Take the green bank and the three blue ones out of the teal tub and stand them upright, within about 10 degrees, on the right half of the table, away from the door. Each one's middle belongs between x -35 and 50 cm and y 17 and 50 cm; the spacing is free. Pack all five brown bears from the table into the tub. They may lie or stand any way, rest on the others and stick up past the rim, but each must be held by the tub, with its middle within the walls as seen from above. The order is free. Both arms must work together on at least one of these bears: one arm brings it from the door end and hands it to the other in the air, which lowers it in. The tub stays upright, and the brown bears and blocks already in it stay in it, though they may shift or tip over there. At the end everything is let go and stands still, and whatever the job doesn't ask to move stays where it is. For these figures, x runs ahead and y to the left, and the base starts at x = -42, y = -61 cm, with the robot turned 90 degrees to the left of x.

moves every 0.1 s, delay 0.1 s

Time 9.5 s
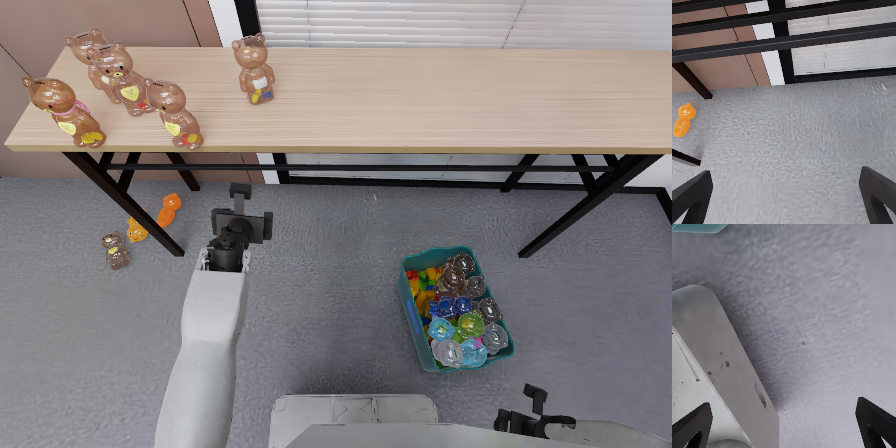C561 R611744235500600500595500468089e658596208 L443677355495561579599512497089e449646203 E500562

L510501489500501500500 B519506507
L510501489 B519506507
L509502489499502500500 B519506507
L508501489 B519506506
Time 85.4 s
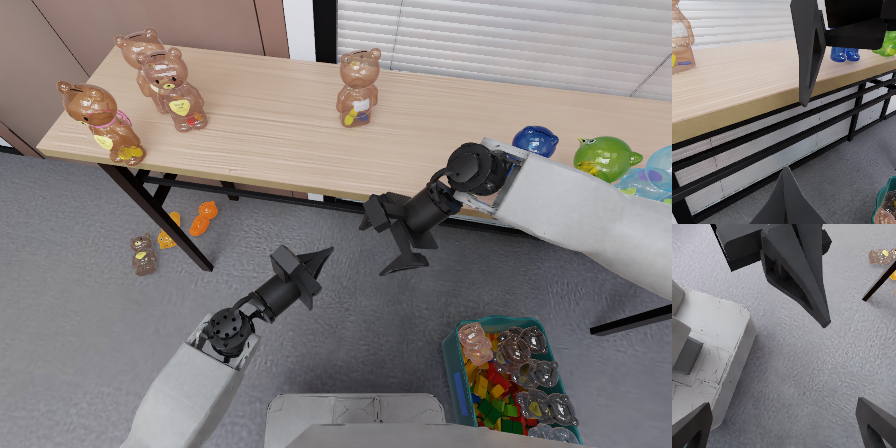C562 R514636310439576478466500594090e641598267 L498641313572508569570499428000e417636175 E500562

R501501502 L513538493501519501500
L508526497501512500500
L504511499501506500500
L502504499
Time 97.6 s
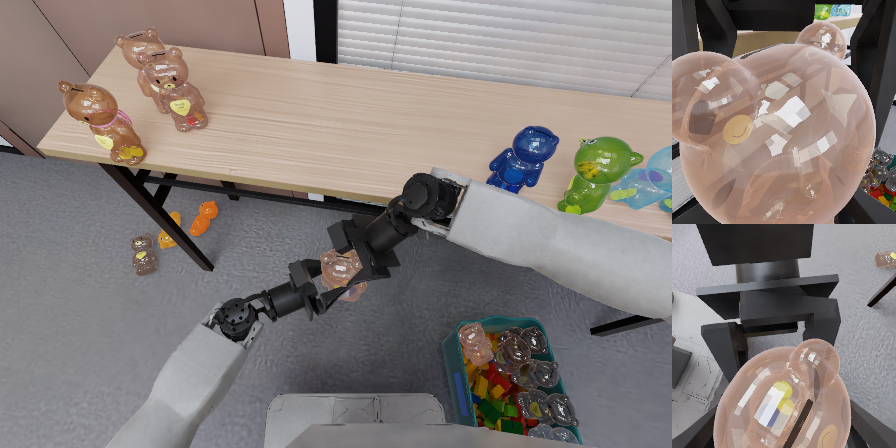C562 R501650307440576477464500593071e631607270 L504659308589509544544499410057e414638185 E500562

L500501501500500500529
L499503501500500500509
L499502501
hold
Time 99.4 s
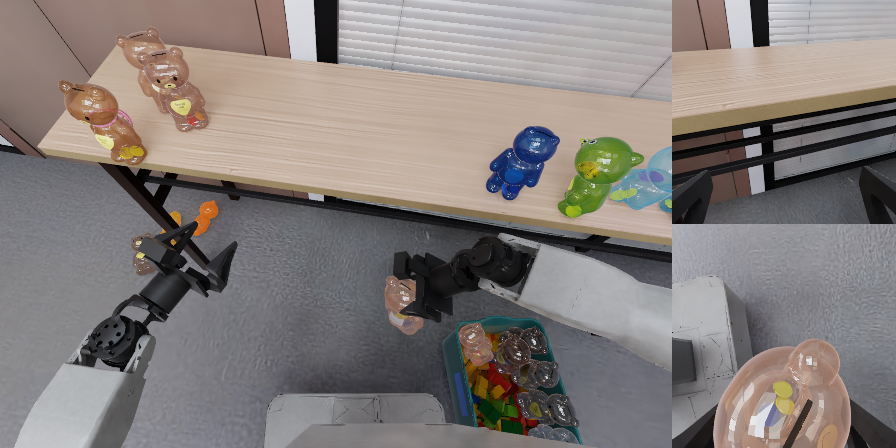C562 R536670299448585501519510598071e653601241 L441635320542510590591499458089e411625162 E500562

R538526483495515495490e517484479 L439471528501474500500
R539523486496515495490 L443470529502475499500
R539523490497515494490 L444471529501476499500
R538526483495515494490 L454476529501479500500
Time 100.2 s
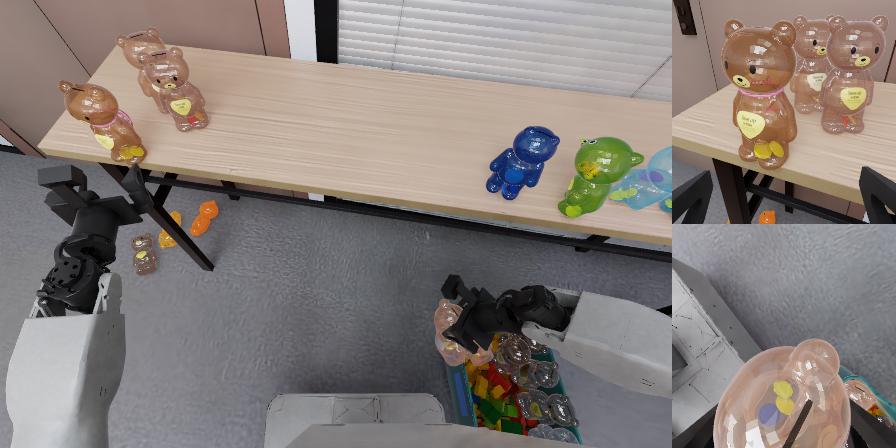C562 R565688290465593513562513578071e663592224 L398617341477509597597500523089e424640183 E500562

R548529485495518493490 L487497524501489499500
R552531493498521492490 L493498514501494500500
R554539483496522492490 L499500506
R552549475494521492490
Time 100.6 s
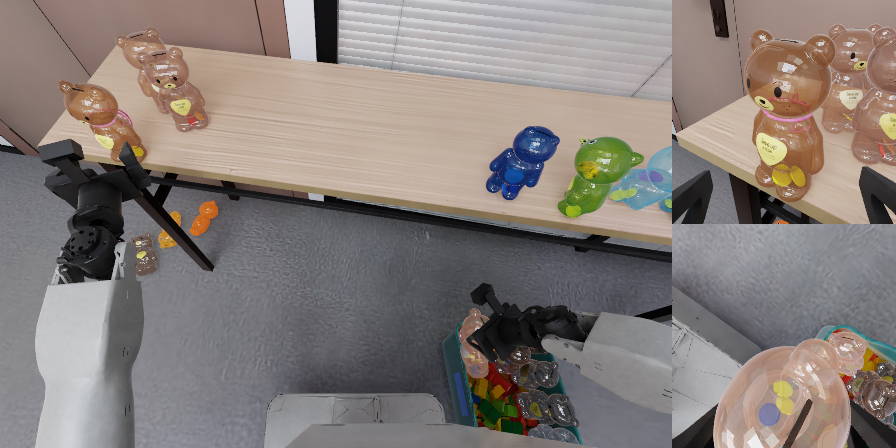C562 R584701287478596517582509556071e665589219 L393617349465508593594499535089e428645196 E500562

R549553477494520493490 L500502499
R542558484495517494490 L500502499
R532562487496515495490 L500502500
R520564491498512497490
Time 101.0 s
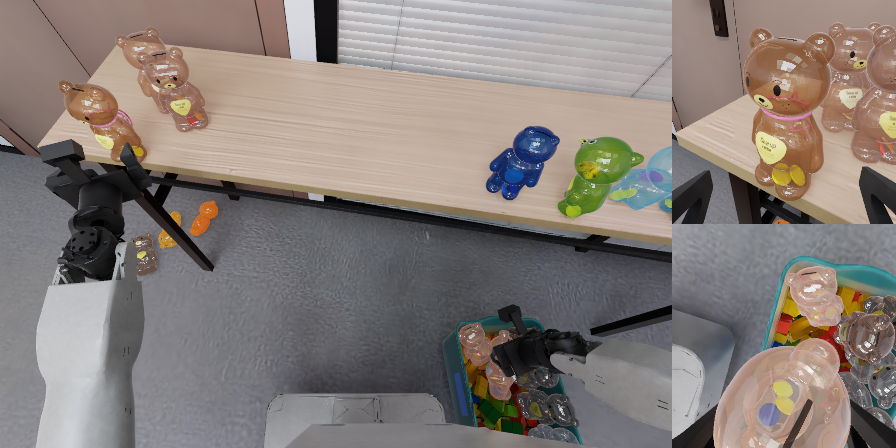C562 R606722279493599514595503531071e663593215 L393617349465508593594499535089e428645195 E500562

R513564491498509498490
R506562493499505499490
R501560496499503500490
R497556499e471537511
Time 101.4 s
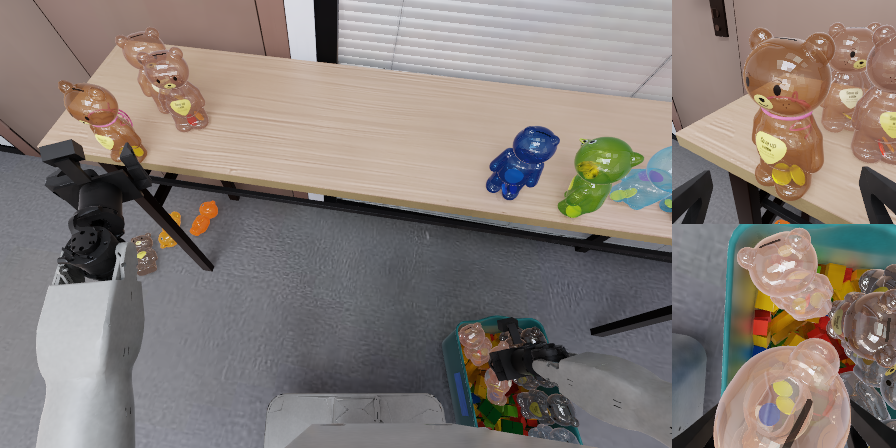C562 R613747276498599512598499520071e654608215 L393617349465508593594499535089e428645195 E500562

R495553502e469536514
R495538511
R496525518503501500490
R494512514
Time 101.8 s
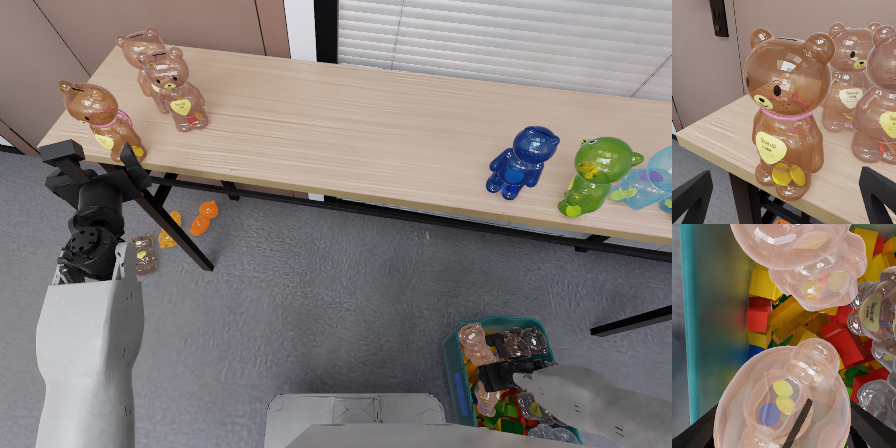C562 R612767272498600510598500519071e643620217 L393617349465508593594499535089e428645195 E500562

R499504508
R502500505
R503499506
R502499506
R502499505
R501500505
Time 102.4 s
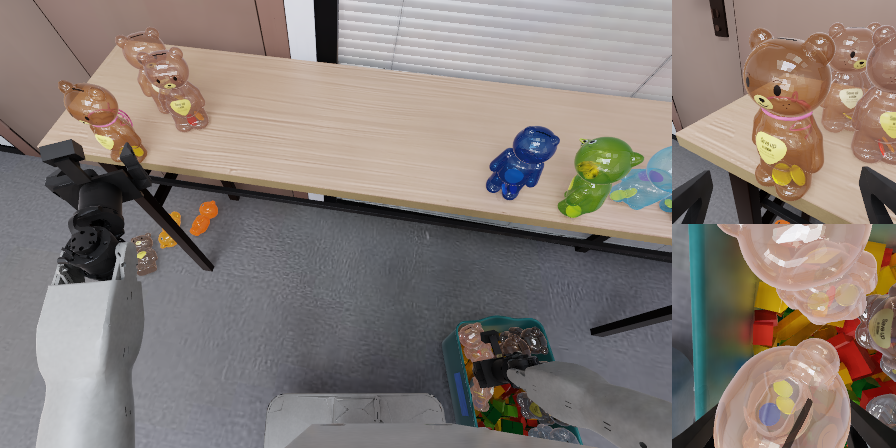C562 R611769274497599511598501519071e641622218 L393617349465508593594499535089e428645195 E500562

R501500503
hold
hold
hold
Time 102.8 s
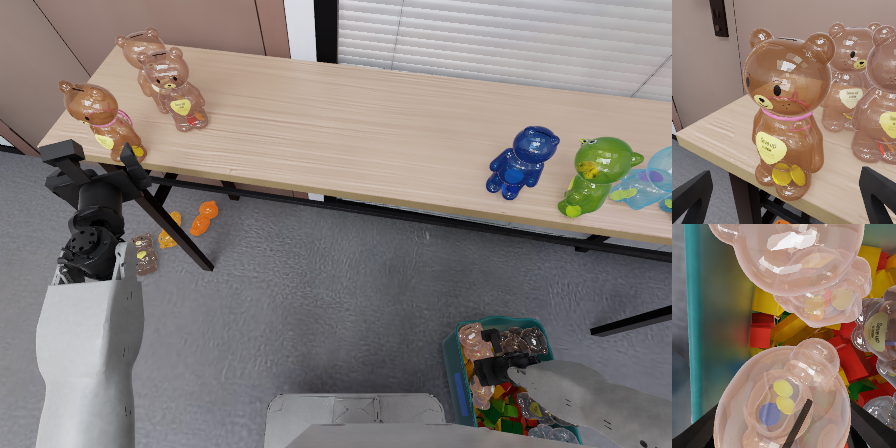C562 R611768275498599511598500519071e641622219 L393617349465508593594499535089e428645195 E500562

R500504500
R500507500
R500507501
R498507500
R494509500
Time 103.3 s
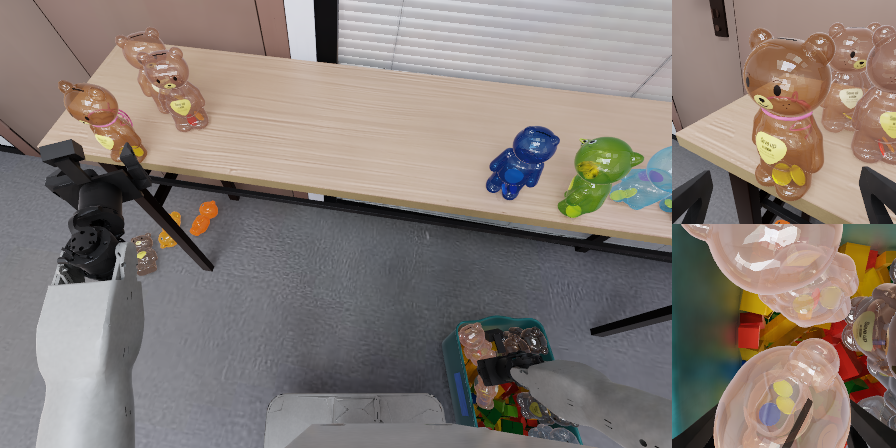C562 R614770275499599511598499519071e640622219 L393617349465508593594499535089e428645195 E500562

R493508500
R495508500
R497509498
R500500500
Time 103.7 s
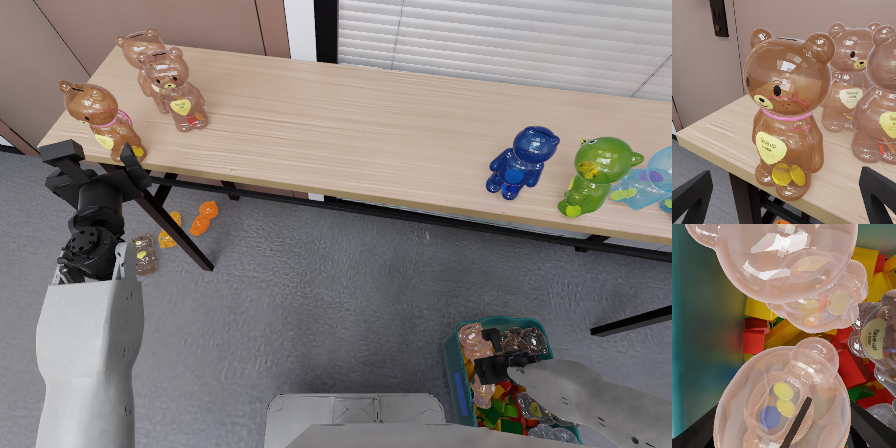C562 R613771276498599512598500519071e639624220 L393617349465508593594499535089e428645195 E500562

R500500500
hold
R500502498
R499502499
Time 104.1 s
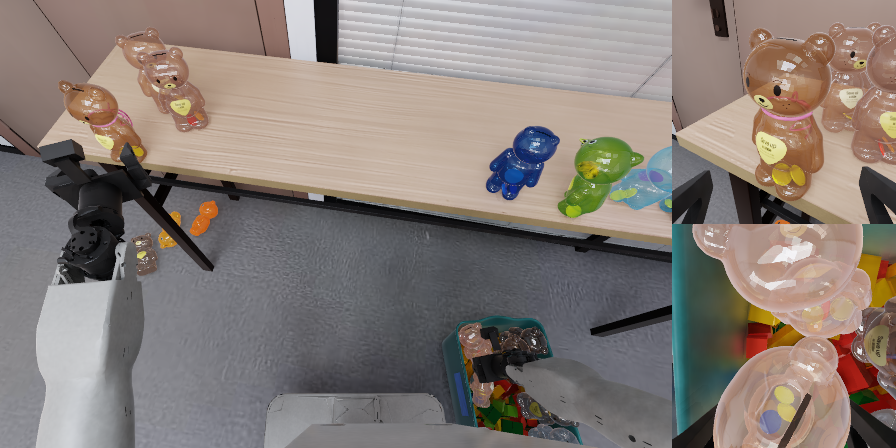C562 R612771277497599512598501519071e638624220 L393617349465508593594499535089e428645195 E500562

R499502499
R499502499
R500502499
R499501499
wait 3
R500501500501500500520 L496502512
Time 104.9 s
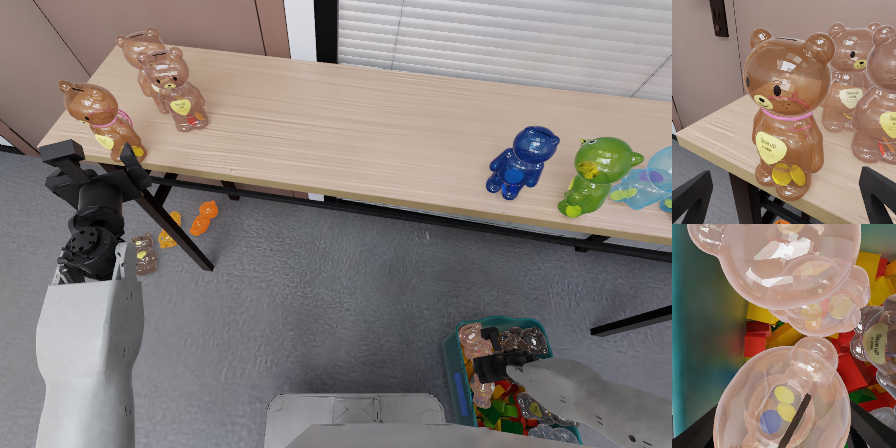C562 R612772277497599512598500519071e638624220 L393617349465508593594499535089e427645196 E500562

R500501500501500500520 L491503524
R500502499500500500514 L488502536
R500502498 L487499541
R500488498 L487499539
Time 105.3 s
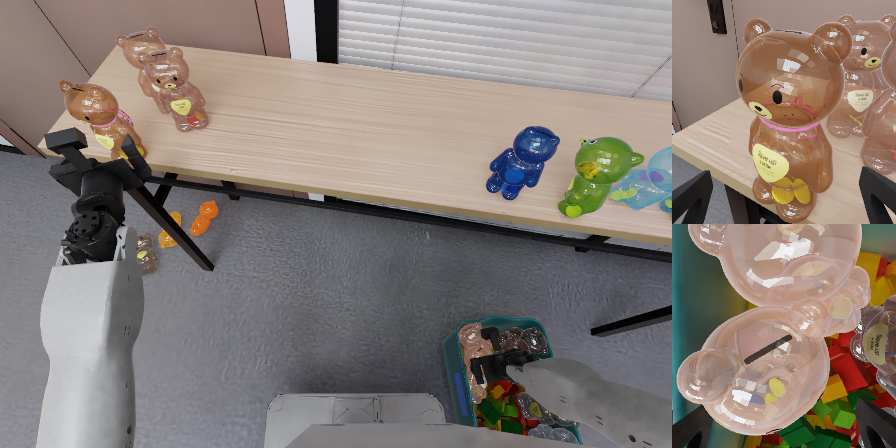C562 R612772277497599512598500519089e639624220 L390620358465509593594500535089e425645204 E500562

R501475496 L487499535
R503463495 L489499528
R510459493500499500500 L492500524
R510456489500496500500 L496500513
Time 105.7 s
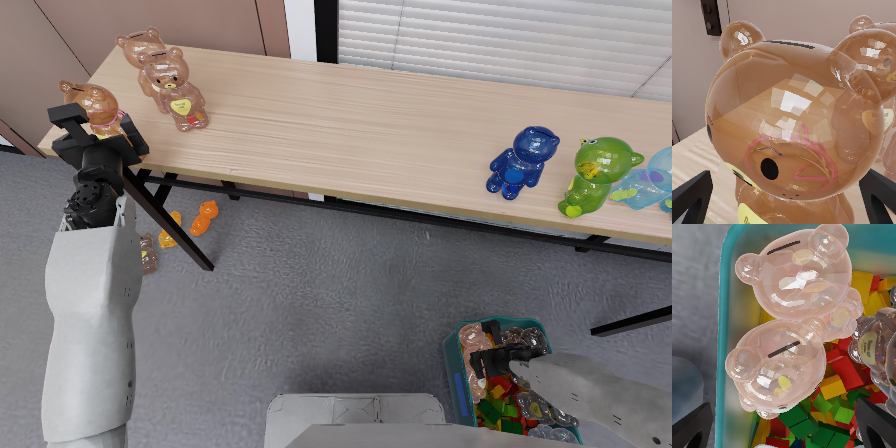C562 R610760280496599515598501520089e645617219 L385620371465509593593500535089e423644216 E500562

R508454492500495500500 L499500505
R501451496500494502500 L500500501500500500491
R499449499501493502500 L501501500500500500491
R495445504502490503500 L501501500500500500482
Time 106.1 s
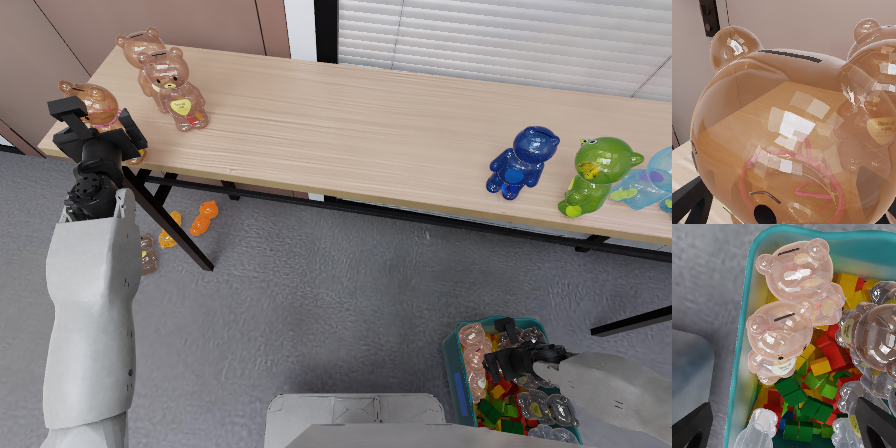C562 R610741278493599515596503527089e657603217 L384620373465509593593499536083e422644219 E500562

R490442506502487503500 L501501500500500500482
R479440511503484505500 L503490494500500500482
R471438517504482506500 L505478488500501500482
R463441525506480506500 L510480476500503500482
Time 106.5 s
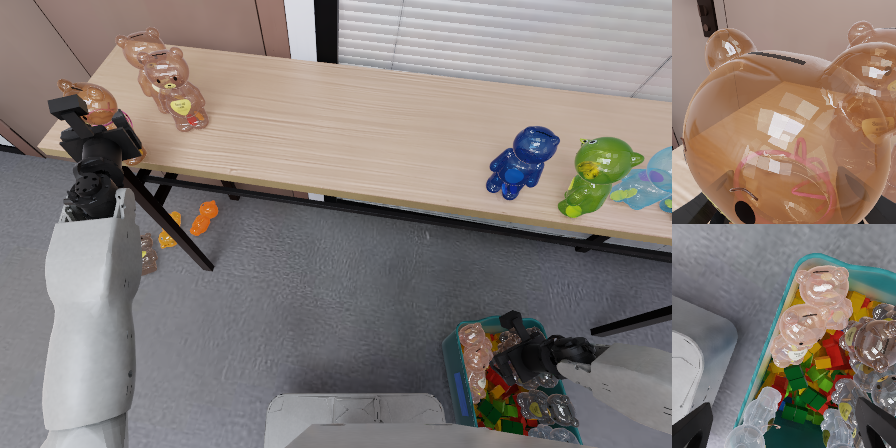C562 R603718278484598514589508545089e665588217 L386618372466509593594500534058e422644218 E500562

R458446527506479507500 L510487466501503500482
R454449526505478507500 L514500460500504500482e505503459
R451450525505478508500 L519508460499506500491
R451450527506478508500 L523510462499507499491
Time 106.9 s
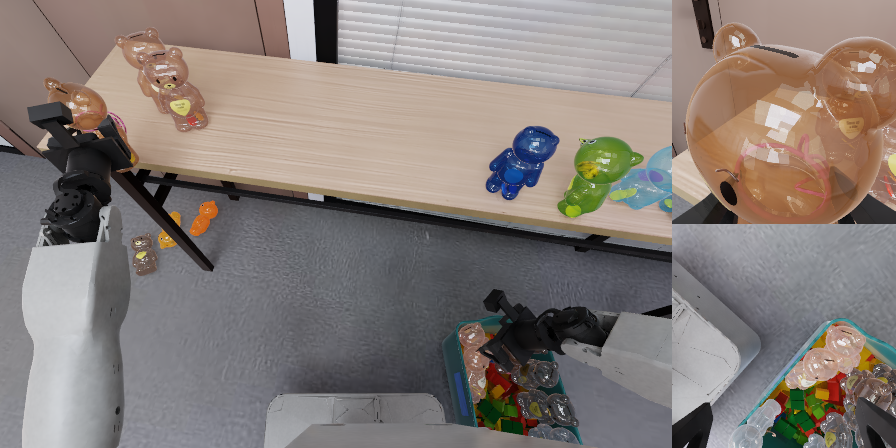C562 R586697286470595512569513571089e667582221 L391612360470508595596500530052e422644207 E500562

R452451528506478507500 L523509463499507499491
R452452527506479507500 L525508464500508500490
R452453526506481508500 L528510465500510500490
R455456524505481507500 L533515467499512500490
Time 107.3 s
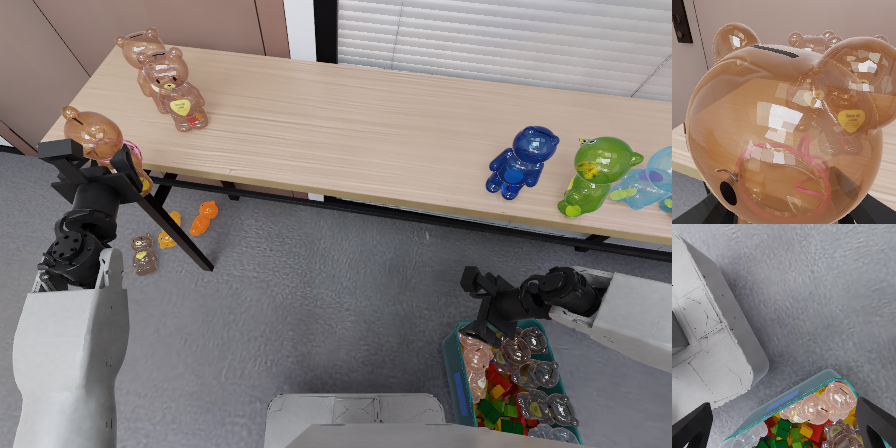C562 R567678295457590506543514589089e666583228 L401614346482508598598500518052e423642190 E500562

R457458523505481506500e490507533 L536517468499512500490
R457458524506482507500e489506535 L546521470499516500490e501488460
R456455523505480507500e487507538 L554524472500519500490
R451450526506479508500e483509543 L560529475500521500490
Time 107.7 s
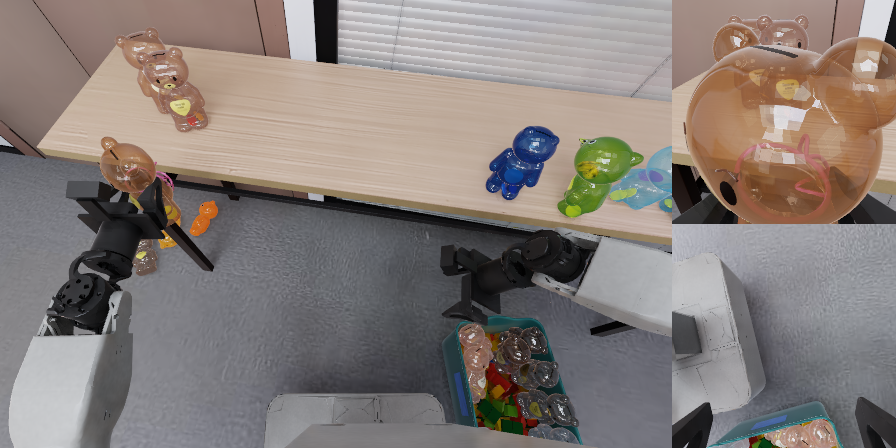C562 R553664300450586498519514597089e662586238 L418620334503508600600500497052e423638174 E500562

R448449527507479509500e479510547 L561531478499522500490
R446454523507478508500 L561530480499522500490
R448460519506479507500 L560529481500522500490
R448467512505481507500 L559529482500522501490
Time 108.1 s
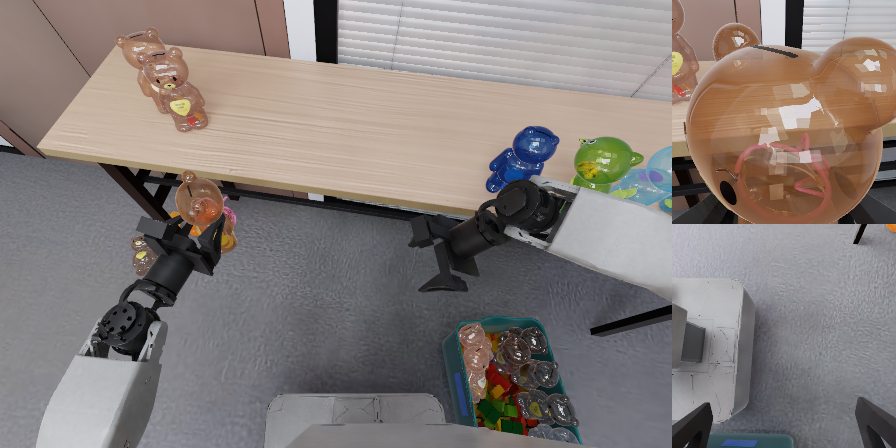C562 R534646308443581488489507599089e654589254 L446632325535508593594499465052e419633166 E500562

R450472508505483507500 L559529482500522501490
R461482503503487505500 L559528482500523500490
R471488501502491503500 L559526484501522500490
R485495500501495501500 L558525486502522500490e498510524
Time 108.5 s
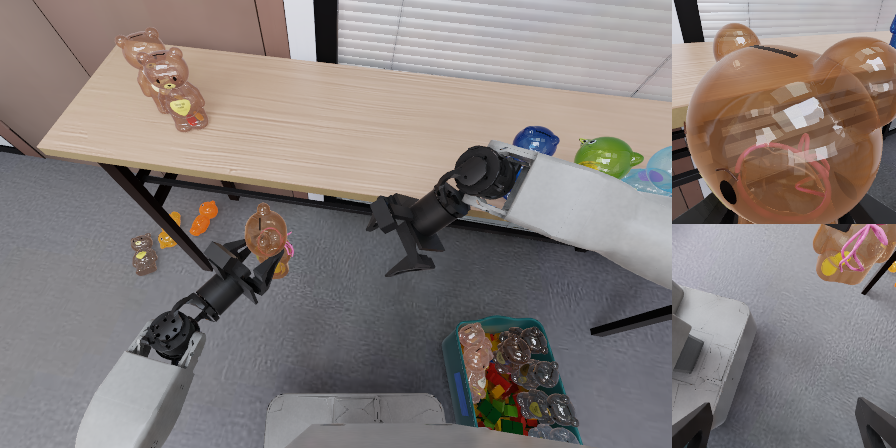C562 R516636309439577479468501595089e644593268 L472644316564509576577498436052e414632169 E500562

R496499501 L559525486501522500490
R501501502 L552522489501519500490
R501502502 L547519491501517500490
R501502501 L533513495501513500490
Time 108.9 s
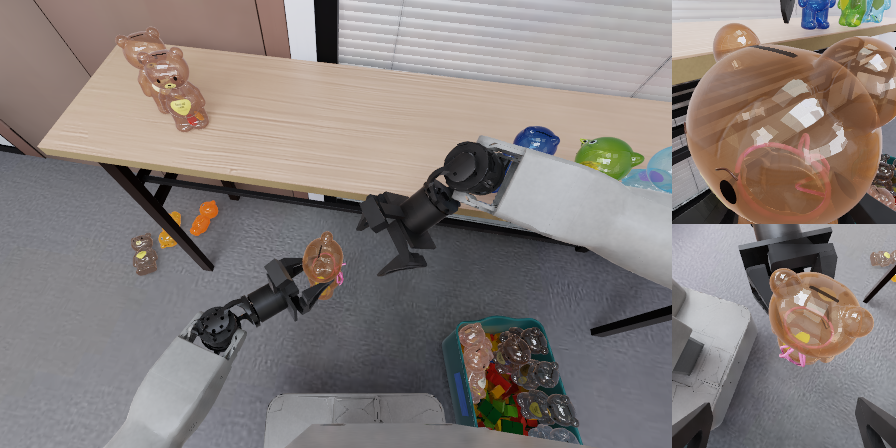C562 R513635309440576477465500594089e642594270 L497656308585509553553498415052e414635178 E500562

L522508500502508500490
L509503503502503500490
L503500503
L501499501
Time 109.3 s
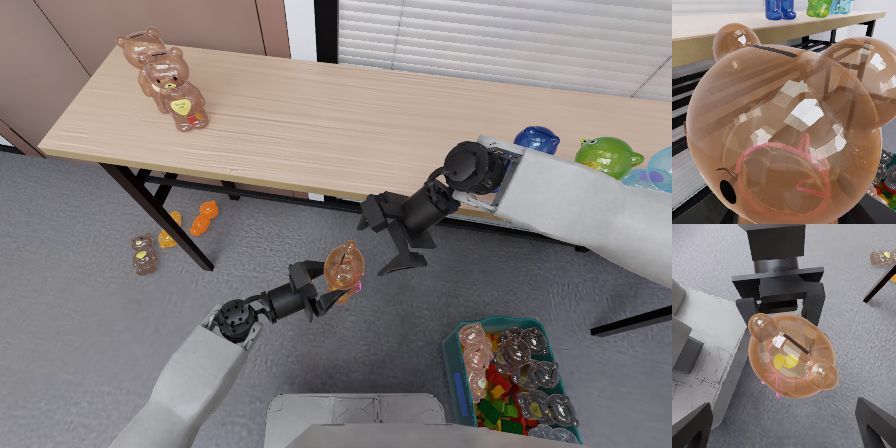C562 R513635310440577477465500594089e642594271 L504660308589510544544499410052e415638184 E500562

L500499501
hold
R491512500
R483524499
R476531495
R471530490
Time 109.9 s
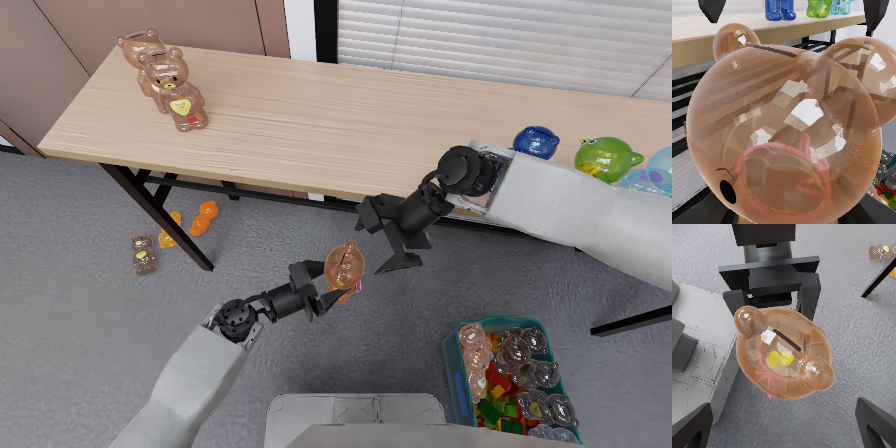C562 R511640312441578479466499594089e640596272 L504659308589509544544500410052e415638184 E500562

R476529488
R480525489
R489514494
R495506497
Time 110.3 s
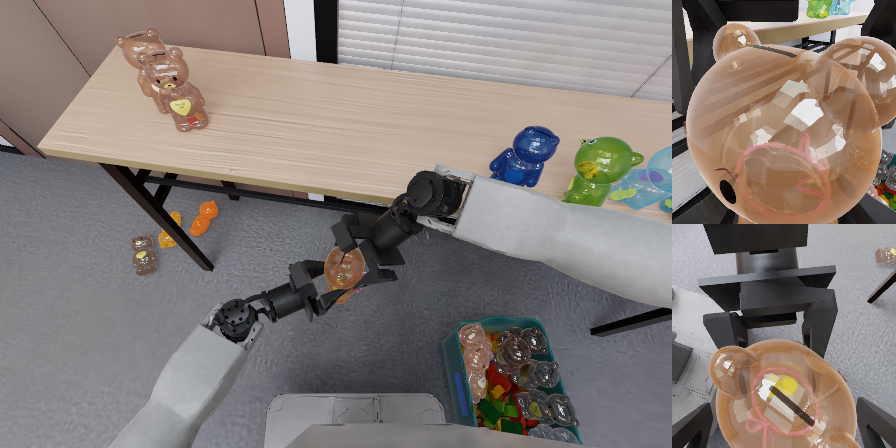C562 R503649308441577477464500593089e633601273 L504659308589509544544500410052e415638184 E500562

R498503499500501501491
R499503499500501501491
R499503498500500501482
R500503498500500500482
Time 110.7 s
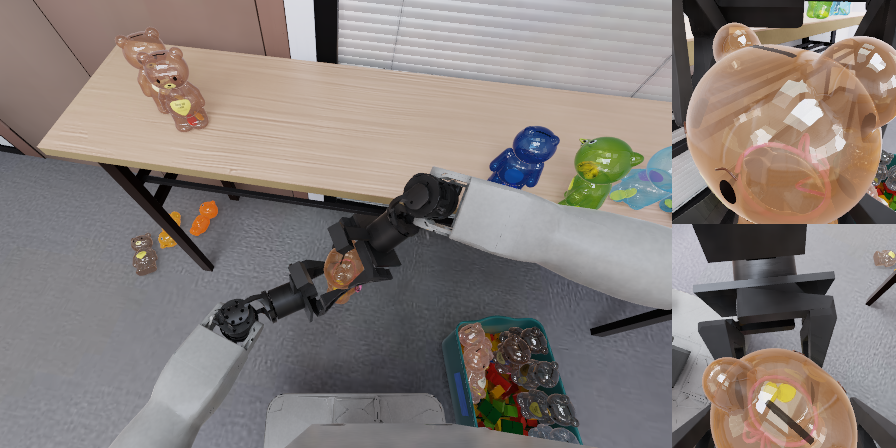C562 R502650308440577478465499594078e633602273 L504659308589509544544500410052e415638184 E500562

R500502499500500500482
R500502499500500500482
R500502499500500500491
R500502500500500500491
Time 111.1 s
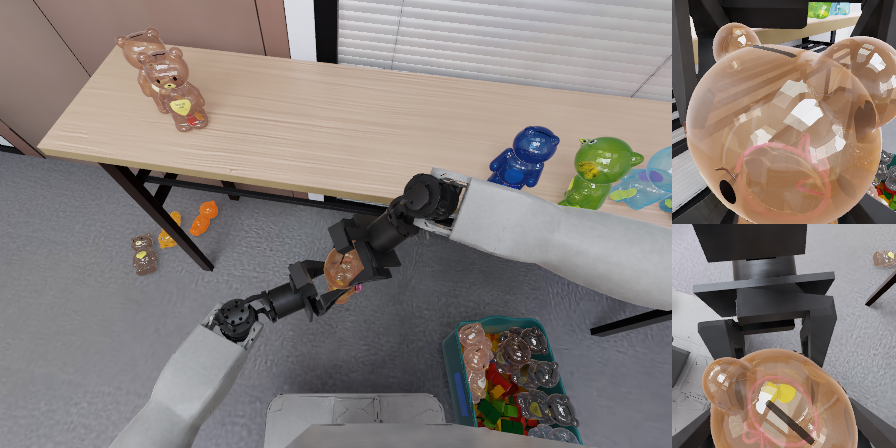C562 R502650308440577478465499594075e633603273 L504659308589509544544500410052e415638184 E500562

R500502500500500500491
hold
L501501500500500500540
L500501500500500500540
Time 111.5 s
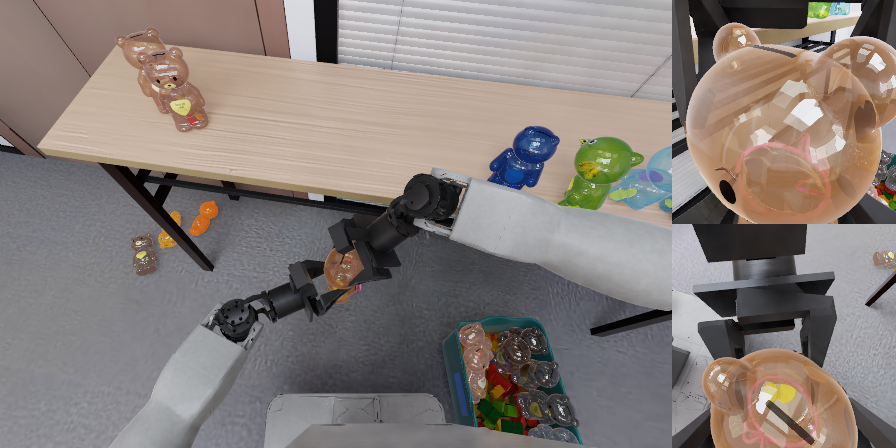C562 R502650308440577478465499594075e633603273 L504659308589509544544500410057e415638184 E500562

L500501500500500500528
L500503500500500500509
L500503500
hold
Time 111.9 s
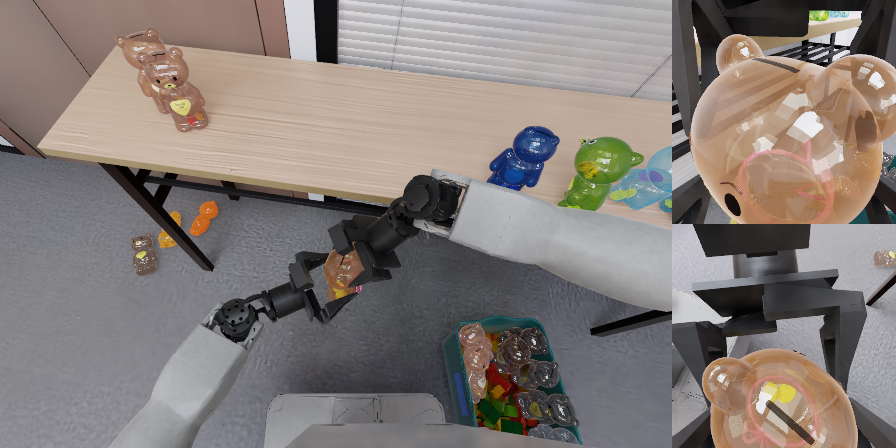C562 R502650307440577478465499594075e633603273 L505659308590509544544500410089e415638184 E500562

hold
L486501493
L473499487
R511506493501497499490 L460498483499497501500
R522512486503494498490 L456498482498495501500
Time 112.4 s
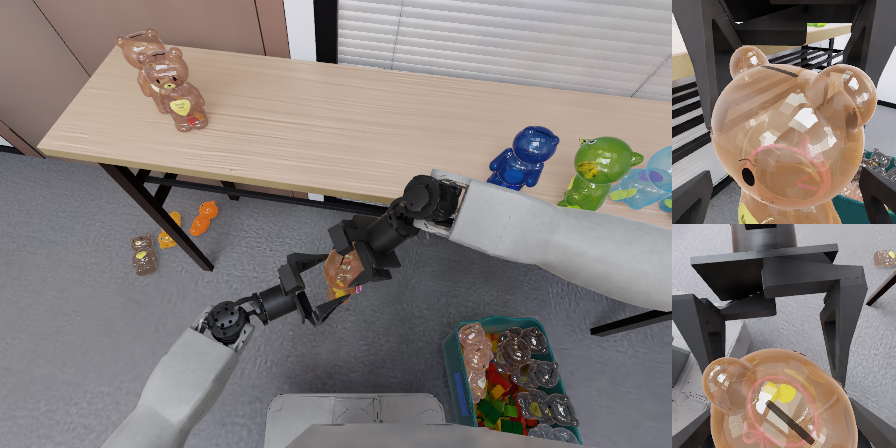C562 R502650307440577478464499593075e634602272 L498657306589507544544500410089e412635181 E500562

R539520476504491496490 L463490491499488500500
R549523470505488496490 L469484501499481501500
R554525467506487495490 L475476509499474500500
R556527466506487495490 L478473514499471499500
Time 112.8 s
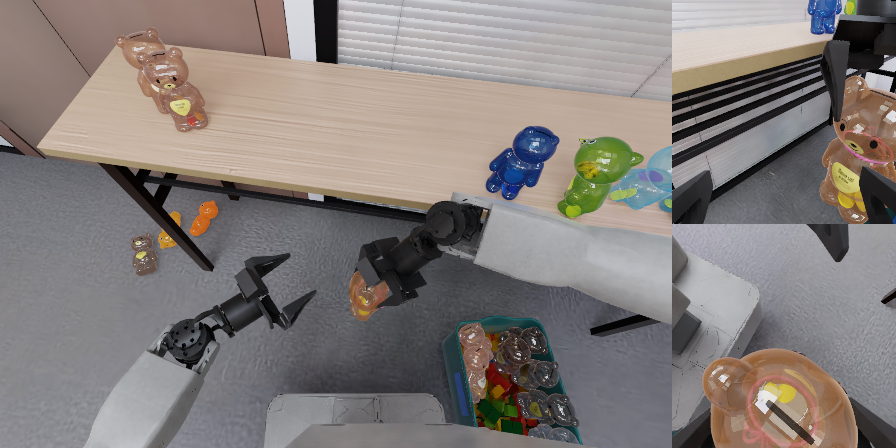C562 R517658298446581476450493587075e643598265 L481650307577509563563501423089e409629169 E500562

R556528463505487495490 L481473515499471498500
R557529461505487495490 L481473516499472499500
R558529461505486495490 L480474517500473499500
R558528461505486495490 L479474517500474499500
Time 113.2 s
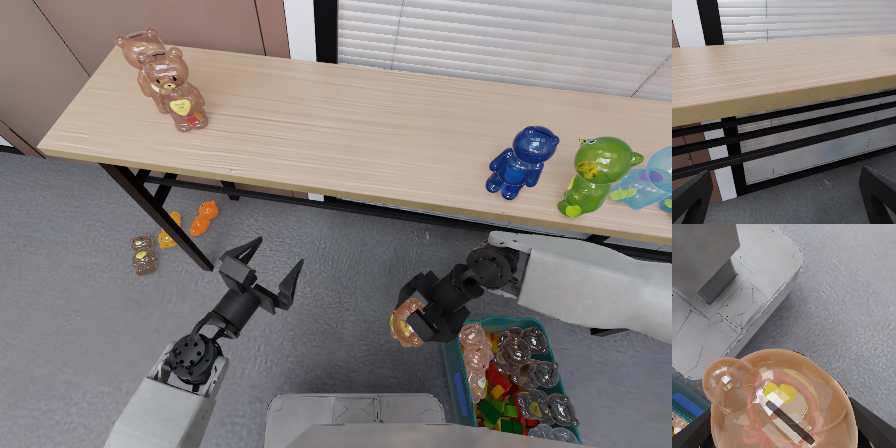C562 R538669283457586474433489574075e655590253 L473639314545509589589500455089e424631160 E500562

R558528462506487495490 L479475518500475499500
R557528461506487495490 L479474519501475499500
R558529459505487495490 L478473523501475499500
R557528460505487495490 L479475526501476499500
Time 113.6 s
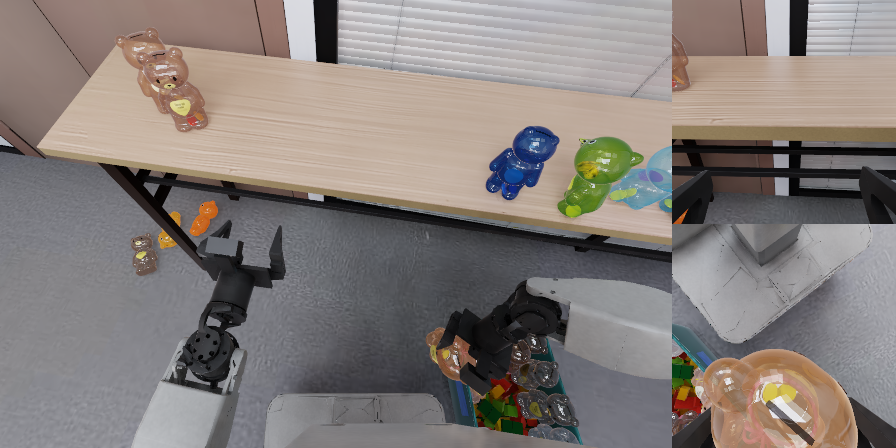C562 R561681269469592475418488556075e664581239 L462630321509510599600500491089e442637161 E500562

R557528460506486495490e514482459 L477476529501478499500
R557528459506486495490e512482460 L477479531501480499500
R562532455507484495490e511480461 L477483532501483499500
R571538444506482494490e511476462 L479487534501485499500
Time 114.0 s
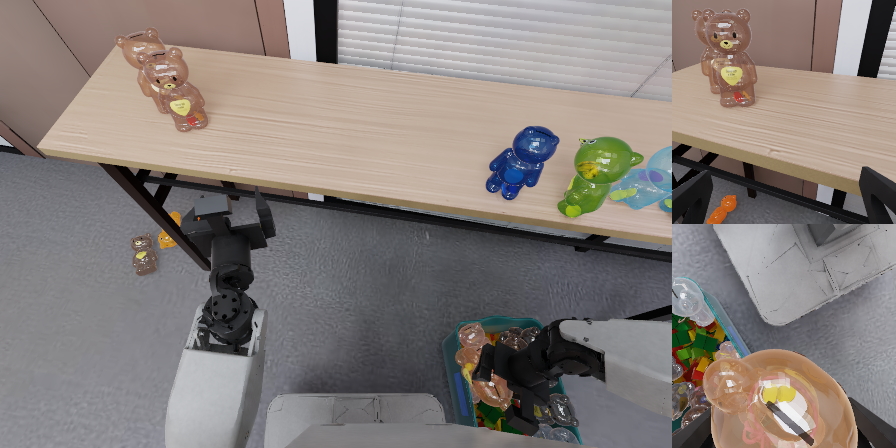C562 R580690258478595479409487540075e669574226 L452620332478509597598500522089e459645174 E500562

R578540439505482492490e510474464 L479491535501487500500
R580538441505483492490e508475469 L478493536501489500500e501512549
R571540444505483493490e505483477 L476496539500492500500e490510549
R569544447506482494490e502491482 L476498542500495501500
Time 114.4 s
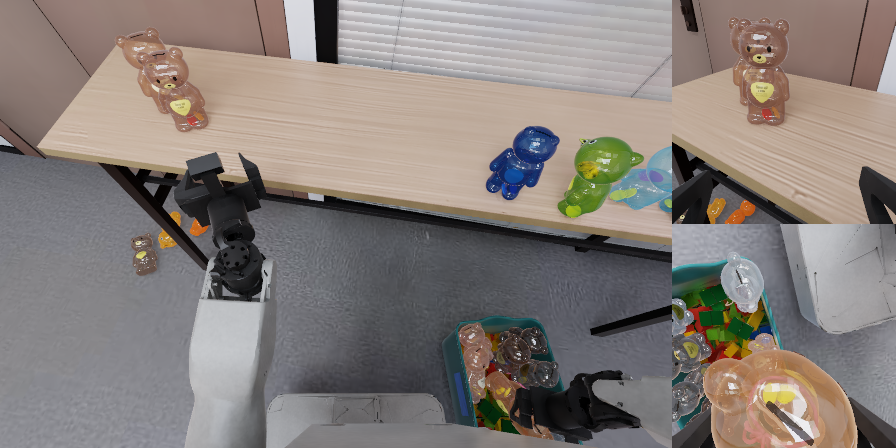C562 R603702243488598485402491519075e672568216 L444618345462509592592499539089e466650193 E500562

R562551451505485494490 L474498543501494501500
R553557456504487495490 L476500544500495500500
R538559468502491496490 L476500544500495500500e488501548
R521558480502494498490 L475499543501495500500e486499548
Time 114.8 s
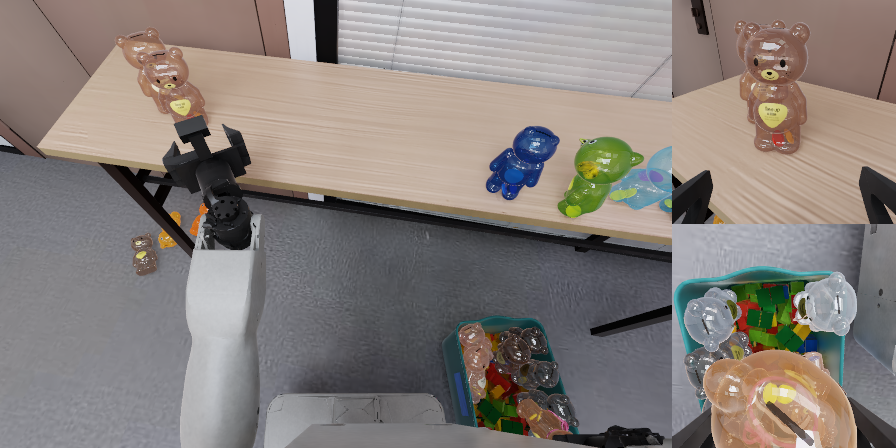C562 R628722226499599490400499498075e671570212 L433618362455509589589499546089e463651212 E500562

R508556492503496500490 L478499535501496501500
R505554493502497500490e484546494 L482499527500496501500
R503552494e482545492 L492500514
R501555489500498500490e479548492 L497500504
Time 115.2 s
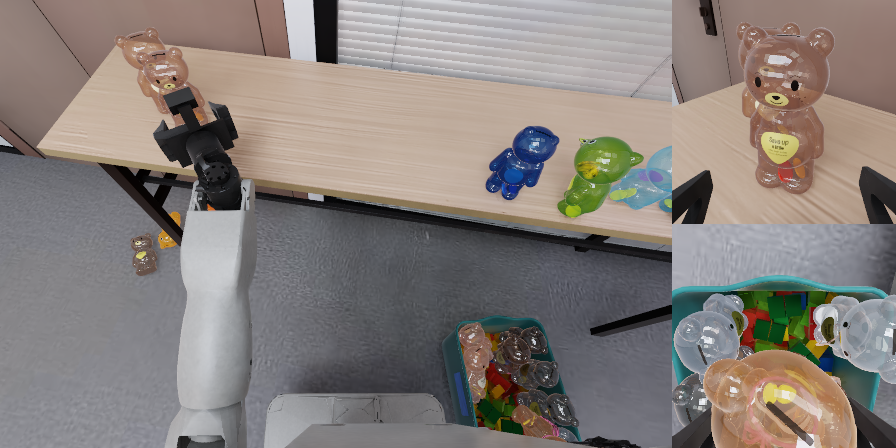C562 R632741225500600494400499493075e666585213 L425617375450509586586500550089e459650226 E500562

R504557484e476549495 L499503500e491501499
R494553486 L499504499e490501498
R490540495 L500502500
R492531502 L499502499
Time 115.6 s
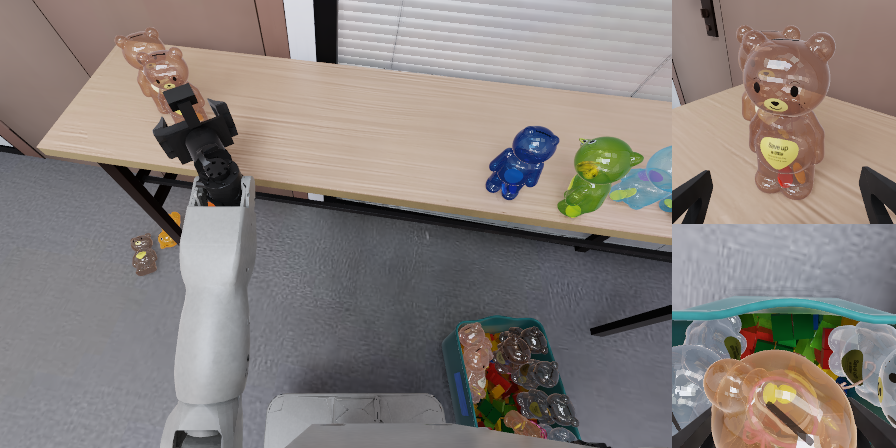C562 R634761221501600493400500491075e659600212 L425617376449509586586500551089e458650227 E500562

R496516503
R501506501
R504501501
R503501501
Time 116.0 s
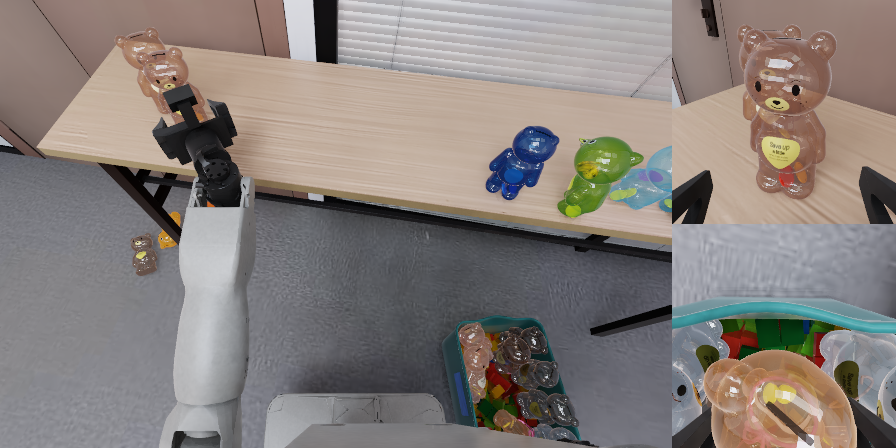C562 R631767221500600493400499491075e655607212 L425617375449509586586500551089e457650227 E500562

R503501501
R502501501
hold
hold
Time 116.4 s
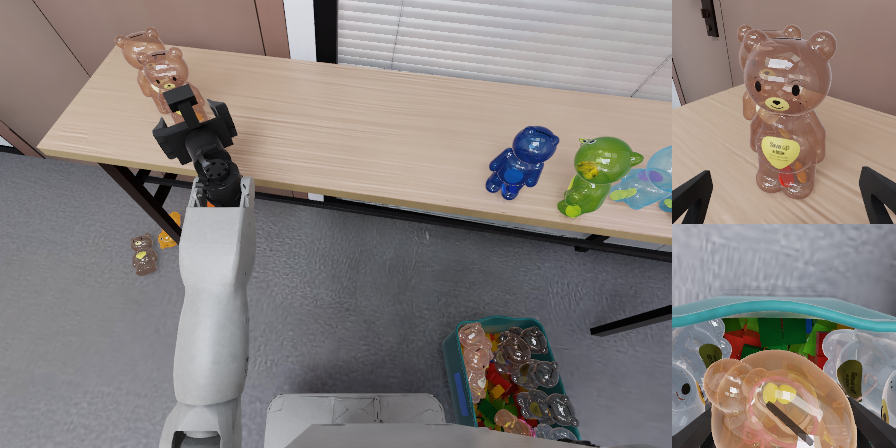C562 R632767221500600493400499491075e655607212 L425617375449509586586500551089e457650227 E500562

R500504500
R500507500
R499507500
R496507499
R493509499
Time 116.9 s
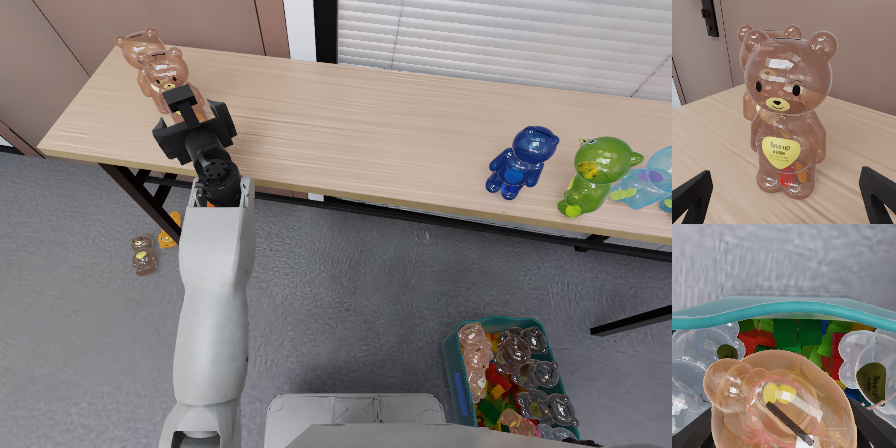C562 R636768222502600493400502491075e654607212 L425617375449509586586500551089e457650227 E500562

R493508499
R495508498
R496508498
R498507498
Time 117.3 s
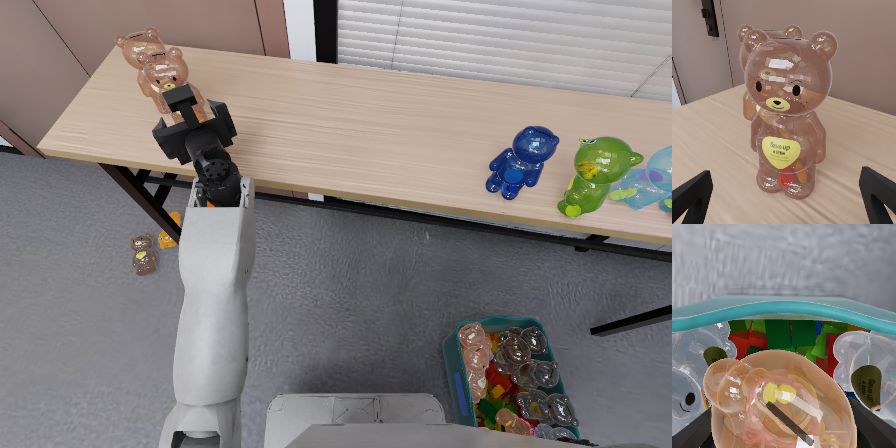C562 R634770222501600494400501491075e653609212 L425617375449509586586500551089e457650227 E500562

R495508498
R494509500
R500500500
R500500500500500500490
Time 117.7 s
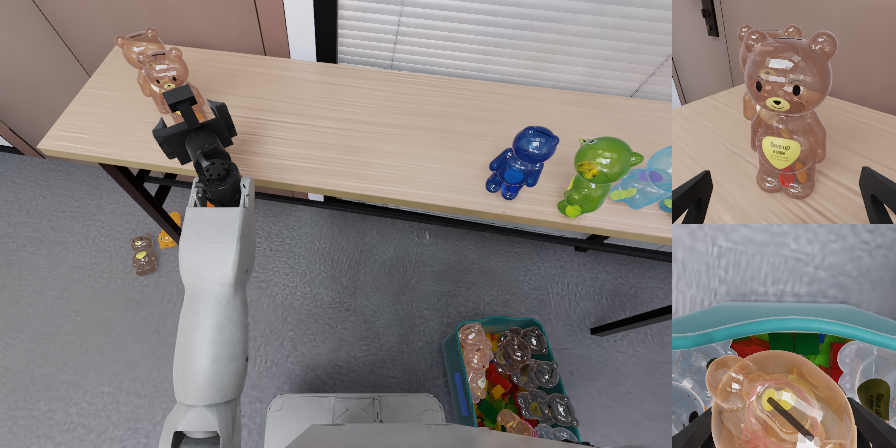C562 R635772220501600492400500491075e652611212 L425617375449509586586500551089e457650227 E500562

hold
R499502501
R498502501
R498502501500500500517 L494502512
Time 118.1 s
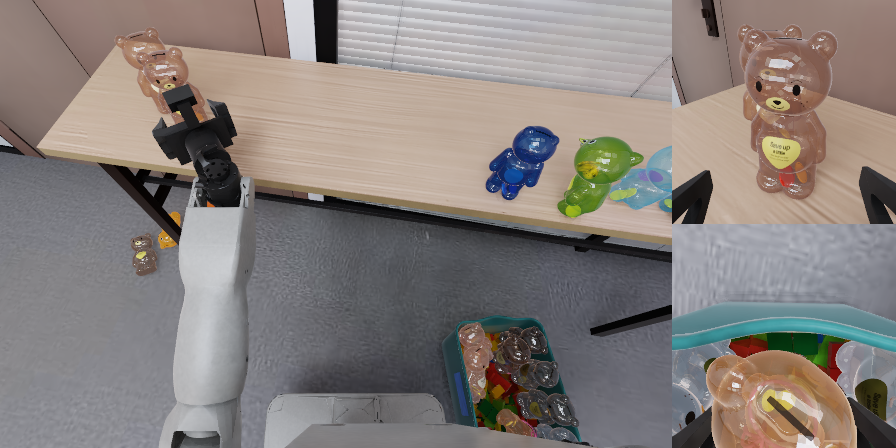C562 R635772220501600493400500491075e652611212 L425617375449509586586500551089e457650227 E500562

R498501501500500500517 L488503523
R499501501500500500512 L483503534
L478497539
R499488502 L479497537
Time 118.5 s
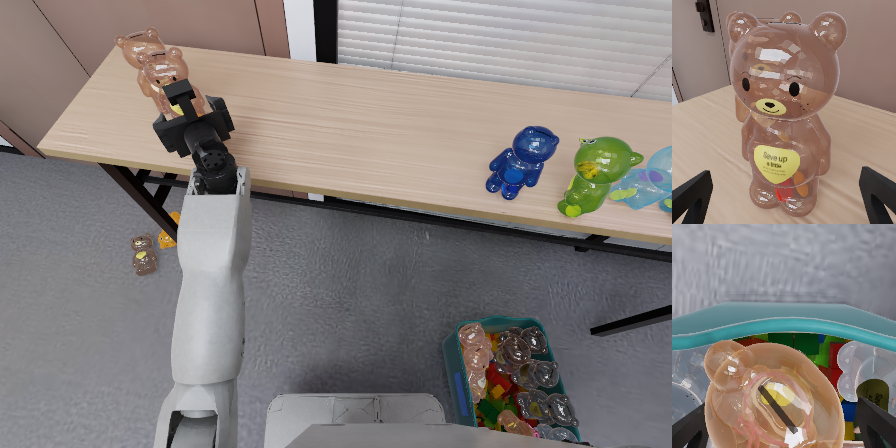C562 R635772220501600493400500491089e652610212 L421620384449510586586500551089e455648234 E500562

R499474502 L481499533
R501462503 L486499527
R509457502500501499500 L488500522
R510453501499503500500 L494498513
